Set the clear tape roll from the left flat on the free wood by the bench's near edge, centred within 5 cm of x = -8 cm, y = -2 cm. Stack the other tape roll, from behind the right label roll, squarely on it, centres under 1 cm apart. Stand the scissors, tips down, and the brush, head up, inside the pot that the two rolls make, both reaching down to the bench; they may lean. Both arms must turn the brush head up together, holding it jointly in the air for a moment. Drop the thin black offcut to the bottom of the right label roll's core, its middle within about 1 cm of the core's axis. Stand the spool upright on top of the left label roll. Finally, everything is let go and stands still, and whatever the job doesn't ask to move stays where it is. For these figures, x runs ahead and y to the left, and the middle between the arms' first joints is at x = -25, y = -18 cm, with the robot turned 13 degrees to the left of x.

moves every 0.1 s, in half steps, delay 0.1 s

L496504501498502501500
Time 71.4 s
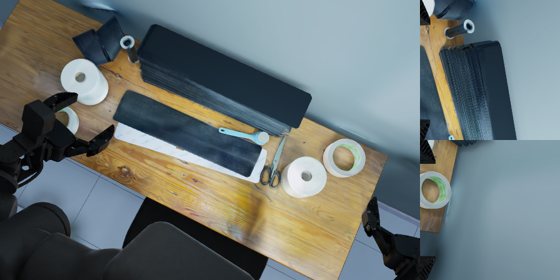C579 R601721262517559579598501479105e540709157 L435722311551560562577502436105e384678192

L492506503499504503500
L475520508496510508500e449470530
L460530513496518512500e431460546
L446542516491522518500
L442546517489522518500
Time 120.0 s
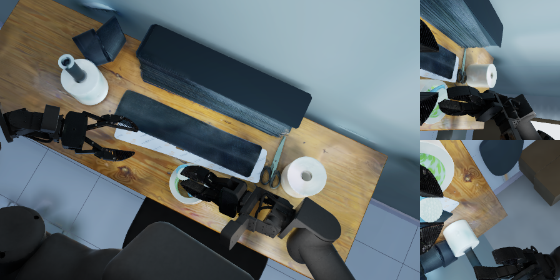C579 R480752276413530539503424565031e576702186 L454731293594534490489500401050e362646268

R500500500500500500513
R500500500499500498505
hold
hold
hold
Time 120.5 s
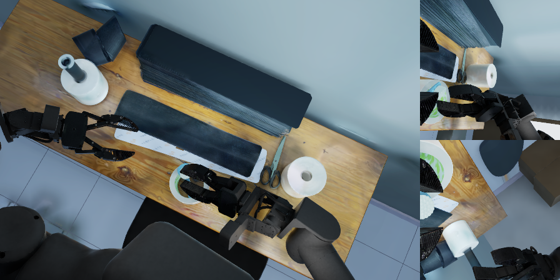C579 R480752276413530539503425566044e577702186 L454731293594534490489500401050e362646268

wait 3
R509494497
R516488492
R532478487
R541470484499500498500
R553480487496502489500
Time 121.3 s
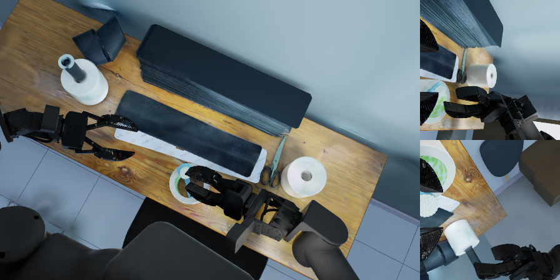C579 R485749274413531539503425566044e580699183 L454731293594534490489500401050e362646268

R558490491491504480500
R560504497487506473511
R560512503485506467511
R557518506484506465514
R558518510485506467509
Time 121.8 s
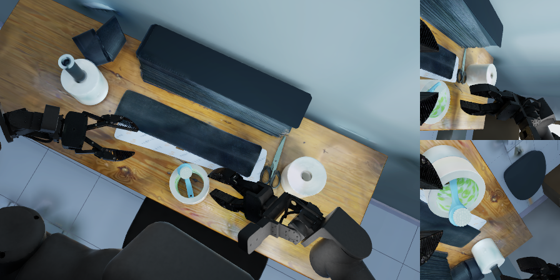C579 R501752272427558536487436576055e588691178 L454731293594534490489500401050e362646268

R559520512485508467511
R560524516484508465508
R558526515484506465510
R554526516485506467507
R553530514485506467510
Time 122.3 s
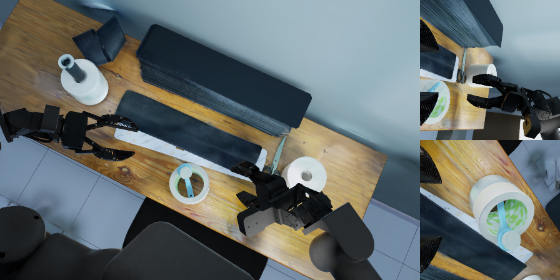C579 R516759274449581530476454585068e589690181 L454731293594534490489500401050e362646268

R551532515485506467507e481522532
R551536515483506468510e477526537
R552538516483506468507
R547536516485506469507
R538532513487506473500
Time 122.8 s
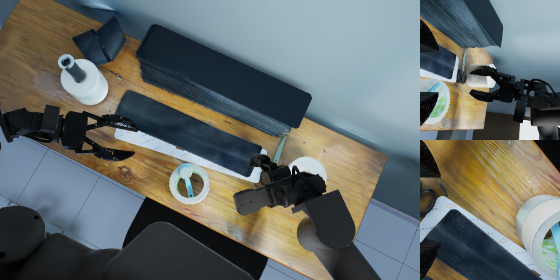C579 R531769276478596518470476593081e585695190 L454731293594534490489500401050e362646268

R518518509493502485500
R514514510494502489500
R521520508491502486500
R513514506494502489500
R513512506497502491500
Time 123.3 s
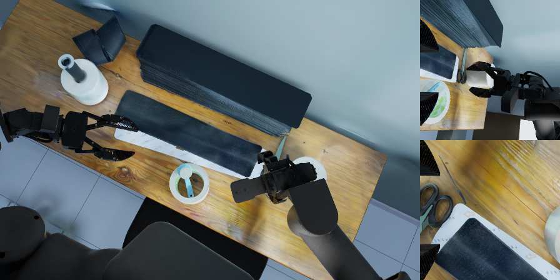C579 R537775278493599510471488595083e582697197 L454731293594534490489500401050e362646268

R513514506494502489500
R510510505495502491500
R506508506497500492500
R508510504497500492500
R505508503496500495500
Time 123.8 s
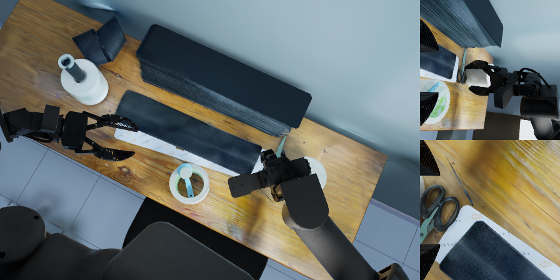C579 R540777278501600506471494596083e580699201 L454731293594534490489500401050e362646268

R506508504496502495500
R506508506497502492500
R503506503498500494500
R503506501496500495500
R505506503496500495500
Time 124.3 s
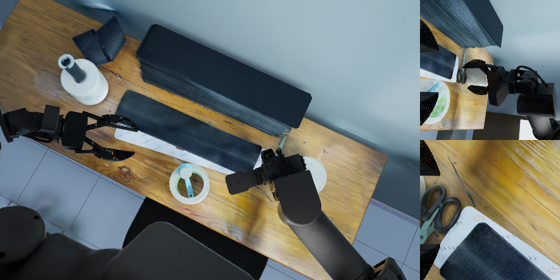C579 R541780279506600503472499596083e578699203 L454731293594534490489500401050e362646268

R502504506
R501500504
hold
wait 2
R499504503
R498508501
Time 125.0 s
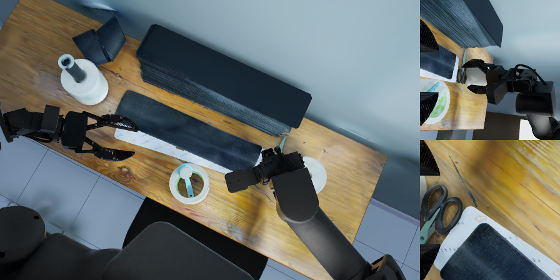C579 R542780279508600502472500596083e577700204 L454731293594534490489500401050e362646268

R499512498500502500500
R499512498
R499514496
R497514497
R497514497
